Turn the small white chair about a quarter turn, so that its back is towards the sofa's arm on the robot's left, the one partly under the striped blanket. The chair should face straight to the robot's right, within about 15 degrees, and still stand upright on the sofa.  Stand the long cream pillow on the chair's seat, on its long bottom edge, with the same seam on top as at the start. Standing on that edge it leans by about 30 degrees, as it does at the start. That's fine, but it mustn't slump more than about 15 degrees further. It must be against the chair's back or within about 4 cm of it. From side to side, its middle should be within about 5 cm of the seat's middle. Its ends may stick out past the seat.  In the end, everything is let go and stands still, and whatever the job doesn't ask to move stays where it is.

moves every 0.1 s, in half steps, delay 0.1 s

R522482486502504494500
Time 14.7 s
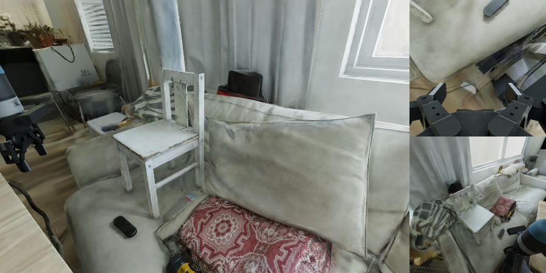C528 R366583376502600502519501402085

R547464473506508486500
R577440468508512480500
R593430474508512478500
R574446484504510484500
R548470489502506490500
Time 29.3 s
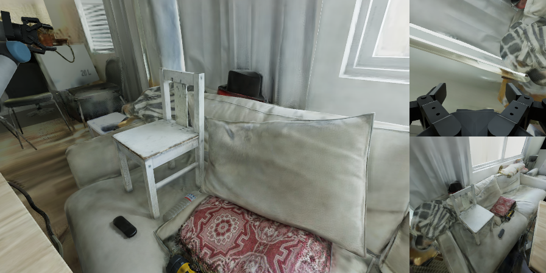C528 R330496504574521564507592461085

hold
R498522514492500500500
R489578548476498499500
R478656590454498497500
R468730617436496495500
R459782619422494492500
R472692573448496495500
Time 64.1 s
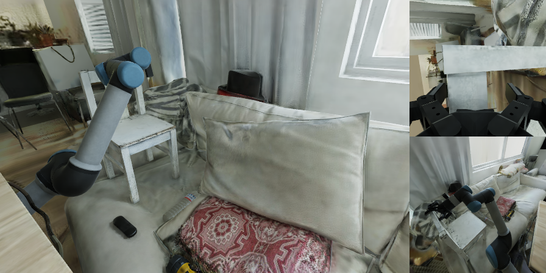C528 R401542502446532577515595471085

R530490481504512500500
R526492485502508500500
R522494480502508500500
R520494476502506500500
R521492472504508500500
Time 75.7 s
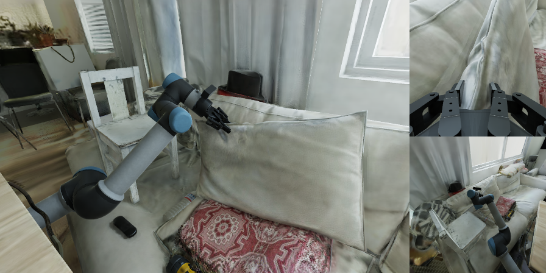C528 R521587425575561473467499406034

R500498490500506500500
R498496490
R498496490500504500500
R498496490502504500500
R502498492502504500466
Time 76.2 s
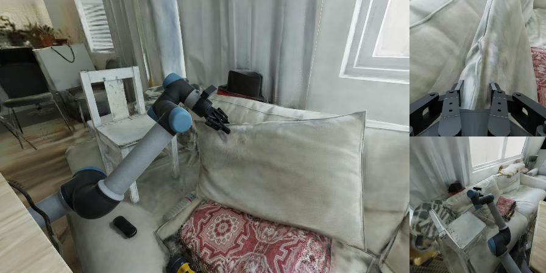C528 R520587424574561471464499407034

R500494494500502498466
R500494494500500498466
R500492494500500500477
R502496496500500500477
R502496496500502500478
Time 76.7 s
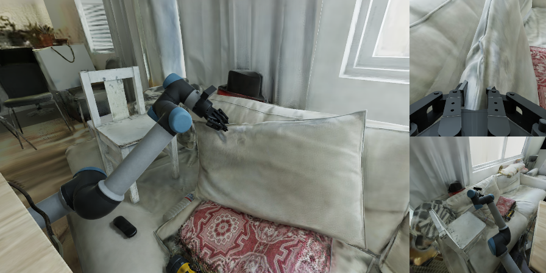C528 R520588423573562471464499407022

R500494496
hold
R500496498
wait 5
R488480494500498498490
R478462488
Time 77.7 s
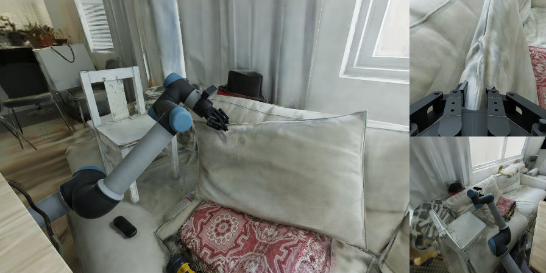C528 R520586423573561470463500407022

R468448481500498496490
R464450479
R456444477498496498490
R452446477
R442442479496492498490
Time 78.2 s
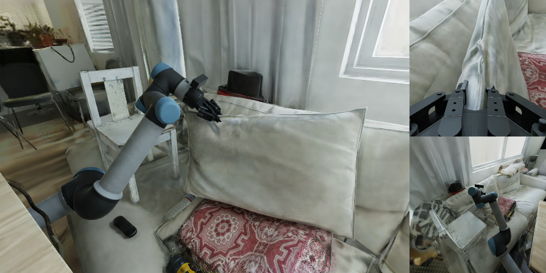C528 R512574418575560472465500406021

R436442481496490496490
R428440484496486496490
R428442486494486496490
R424442488494484498490
R422442490494484496490
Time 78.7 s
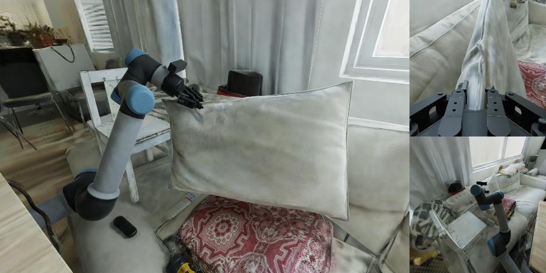C528 R497558413579556477473498404020

R420442490494484496490
R416436488494484494490
R414434486494482496490
R412430486494482496490
R412426484494482494490
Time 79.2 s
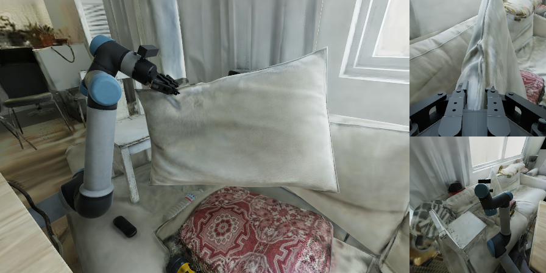C528 R477542409584552486486494401020

R412424484494484494490
R412422484496484494490
R412424484496484494490
R412424482496484494490
R412424482496484494490
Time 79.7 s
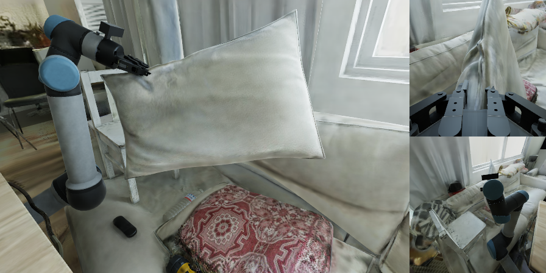C528 R457525404588548494498491400020

R412424482496484494490
R412424484496484494490
R414426484496484494490
R416428484496484494490
R418430484496484494490
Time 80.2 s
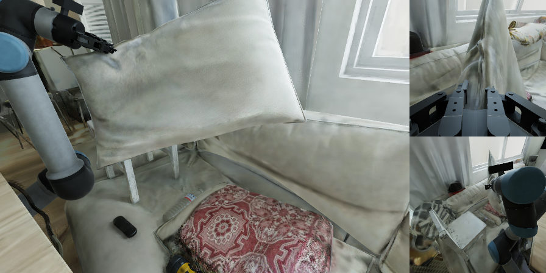C528 R438508400590544504510488401020

R418430484496484494490
R448456491498490496490
R478482498
hold
R500502504
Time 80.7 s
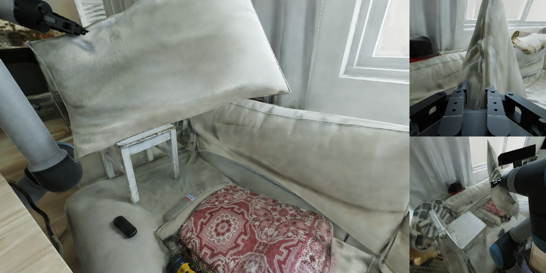C528 R428499397591541509516486402020

R500502504
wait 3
R492510516500494500490
R463532551498476504490
R422564596498452508490
R377590633498432510490
R343604647500422510490
R319606638500418508490
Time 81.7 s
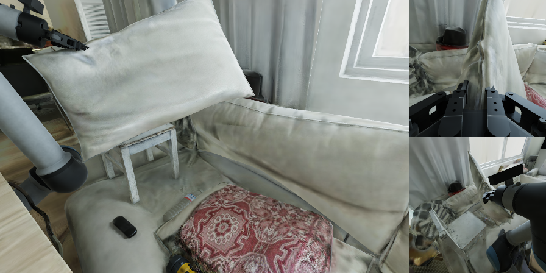C528 R408513419579546542552487416020

R318598614500422506490
R340582583500436504490
R393554550500458504490
R452524521500482502490
R490506506
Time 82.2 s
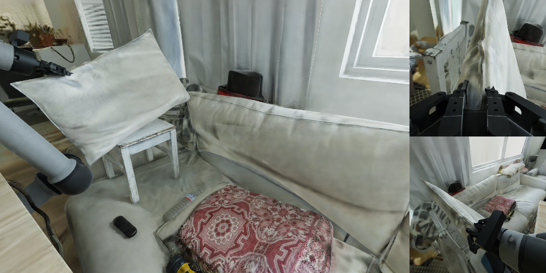C528 R378529436552548571583490446020

hold
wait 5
R502502502
R502502504500500502490
R502502504
R502502504498500502490
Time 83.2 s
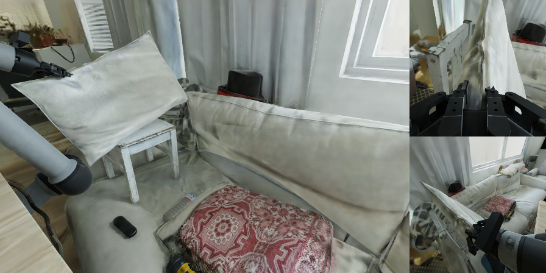C528 R377530437551549571584490446020

R502502502496500502490
R502502504
R500500502498498502490
R500498502498498502490
hold
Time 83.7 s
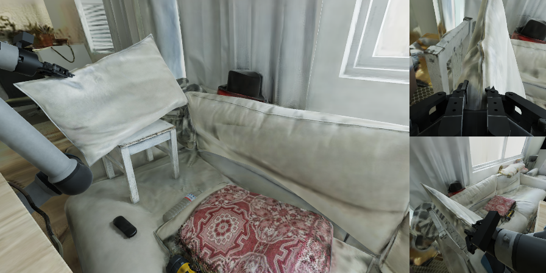C528 R378531438550551570584490447020

R500498500496500502490
R500500500
R500502502496500504490
R500502502
R500500500500500500490
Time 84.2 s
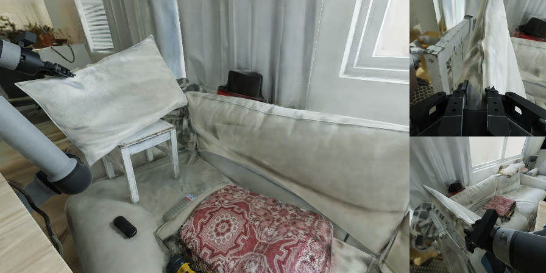C528 R378531439549553569584491447021

R500500500
hold
hold
hold
hold
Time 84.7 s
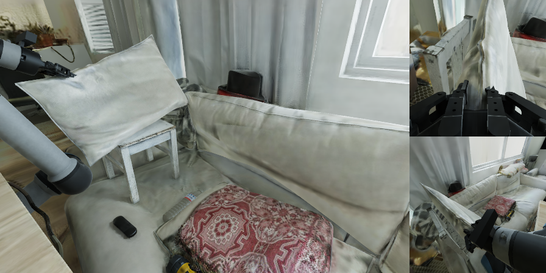C528 R378531439549552569584490447021

hold
R500500494498498502490
R500500490
R500500488498496502490
R500500490
R500498488500496500490
R500496488500496500490
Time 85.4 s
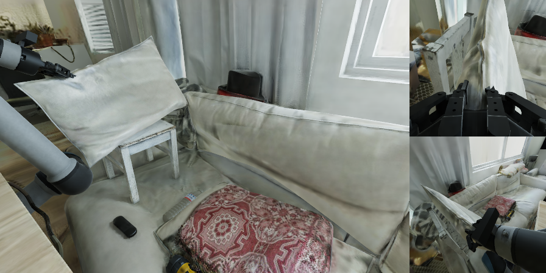C528 R379531437547554570586491449021

R498494488
R498494490
R500494492500498500490
R502494494
R502494494500496500490
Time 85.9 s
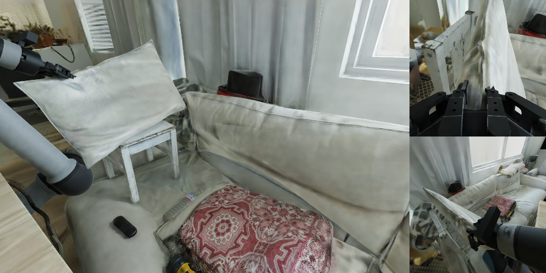C528 R379531436545555570587492451021

R502496496
R502496496498496500490
R502494496
R504494494
R504496494500498500490
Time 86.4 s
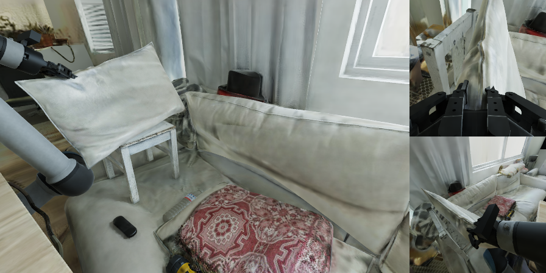C528 R380532436543557570588492453021

R502496496
R502496496498496500490
R502494496
R502494494
R498492496
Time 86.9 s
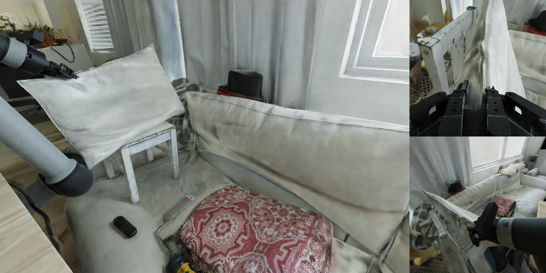C528 R382532436541559570589492455021

R498492496
R496492496
R498494496
R498494498
hold
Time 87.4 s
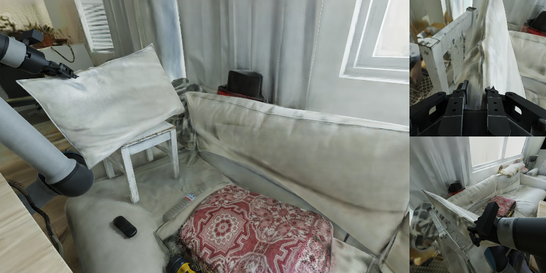C528 R381531435541558570589492455021

hold
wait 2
R500502500500500502490
R502502502498498502490
R504504502
R504504502
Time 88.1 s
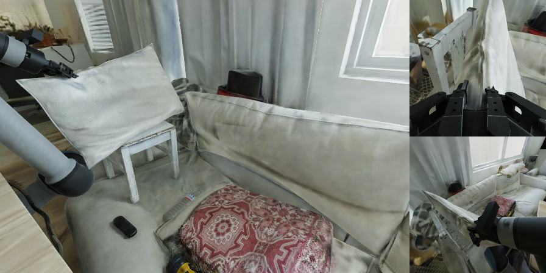C528 R381531436540559570589492456021

R504504502498500502490
R504508504
R504508504
R502510504
R504510504
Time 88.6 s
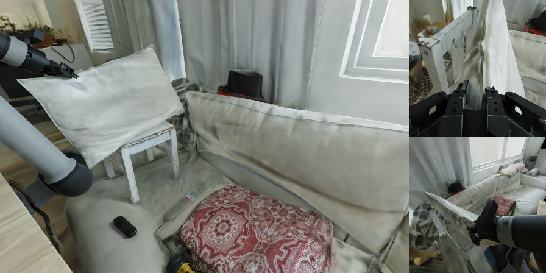C528 R382532436540559570589492456021

R504512504
R504510504
R504512506
R506512506
R506514506
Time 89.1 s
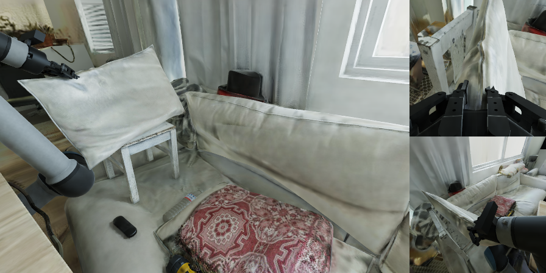C528 R382533436540559570590492456021

R506512506
R504512506
R504512506
R504512504
R504512504
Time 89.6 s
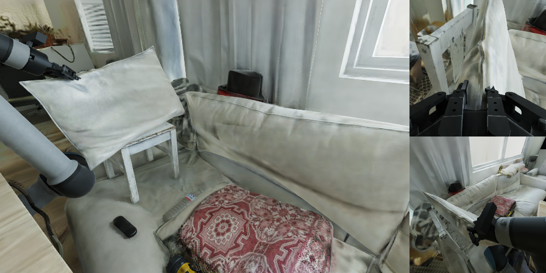C528 R382534437540559570590492456021

R504512504
R504514504
R504514504
R504514504
R504514504
